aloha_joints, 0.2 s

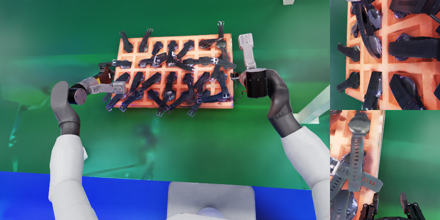R joints 40 14 -39 -71 67 54 -43, 606 -116 68, 57 5 -82, 11 -99 1, 40. L joints -37 41 22 -47 36 -24 -39, 622 425 70, 70 -24 -67, -70 -3 -71, 0. Camera 151 10 940, 32 18 -93, 6 -98 -17
[-0.654, 0.708, 0.382, -0.820, 0.628, -0.411, -0.679, 0.00, 0.705, 0.251, -0.679, -1.232, 1.177, 0.945, -0.754, 0.56]

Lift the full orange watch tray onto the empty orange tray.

[-0.780, 0.627, 0.421, -0.667, 0.658, -0.496, -0.640, 0.00, 0.779, 0.200, -0.714, -1.138, 1.165, 0.916, -0.645, 0.63]
